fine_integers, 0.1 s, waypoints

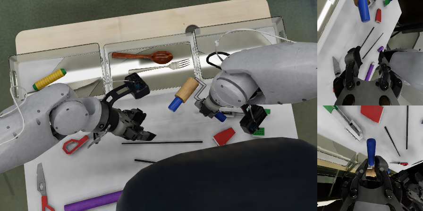R 324 -118 121, -4 16 -99, -67 73 15, 18. L 284 53 140, -22 -65 -73, -71 -41 58, 48. Camera 187 34 1117, 16 -2 -99, -15 -99 0
32379,-11774,12129,-11247,29058,2552,1773,28357,5293,14026,21502,-10327,1206,4822

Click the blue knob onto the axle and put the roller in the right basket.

36558,-14650,11972,-12030,28602,2388,0,26831,6164,13264,21537,-10608,1226,4902
